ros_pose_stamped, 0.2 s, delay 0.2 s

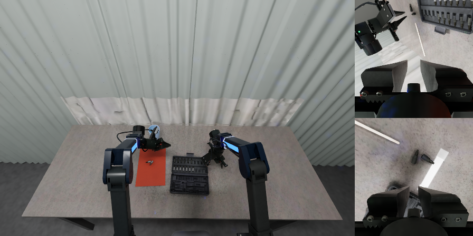R 430 -186 78, 5 -3 -100, -91 -42 -3, 16. L 456 102 208, 17 -87 -46, 30 49 -82, 22. Camera -56 67 1016, 67 -2 -74, -3 -100 0
right_pose: {position: {x: 0.4299, y: -0.1859, z: 0.0784}, orientation: {x: -0.842, y: 0.538, z: -0.028, w: 0.002}}
right_gripper: {position: 0.0159}
left_pose: {position: {x: 0.4558, y: 0.1021, z: 0.2077}, orientation: {x: 0.086, y: 0.851, z: -0.495, w: 0.152}}
left_gripper: {position: 0.0220}

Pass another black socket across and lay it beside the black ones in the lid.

right_pose: {position: {x: 0.4303, y: -0.2316, z: 0.0582}, orientation: {x: -0.990, y: 0.144, z: -0.005, w: -0.004}}
left_pose: {position: {x: 0.4559, y: 0.1021, z: 0.2077}, orientation: {x: 0.086, y: 0.851, z: -0.495, w: 0.152}}
left_gripper: {position: 0.0219}
